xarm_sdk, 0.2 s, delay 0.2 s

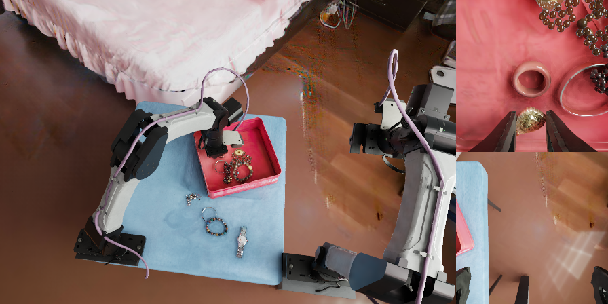R 278 -360 312, 47 -2 -88, -2 -100 1, 90. L 342 48 32, -1 2 -100, -91 -41 0, 22. Camera -104 -30 908, 46 3 -89, 11 -99 2
right.set_servo_cartesian([277.7, -360.2, 311.5, 179.4, -28.1, -0.9])
right.set_gripper_position(850)
left.set_servo_cartesian([342.4, 48.2, 32.1, 180.0, 1.0, -65.7])
left.set_gripper_position(205)

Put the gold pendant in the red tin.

right.set_servo_cartesian([277.6, -360.1, 311.5, 179.4, -28.1, -0.9])
left.set_servo_cartesian([341.1, 44.7, 33.1, 179.5, 0.5, -65.7])
left.set_gripper_position(478)
